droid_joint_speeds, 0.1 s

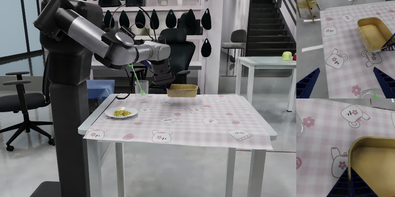R joints -67 -18 57 -75 -65 56 -125, 416 152 72, 12 61 -78, 98 6 20, 4. L joints 24 35 26 -141 56 58 95, 345 318 173, 79 -22 -57, -24 -97 3, 103. Camera 454 -1269 418, -10 96 -27, 100 10 -1

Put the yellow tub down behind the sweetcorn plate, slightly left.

[0.37, -0.86, 0.06, -0.89, -0.52, 0.04, -0.68, 0.98, 0.00, 0.00, 0.00, 0.00, 0.00, 0.00, 0.00, 0.00]
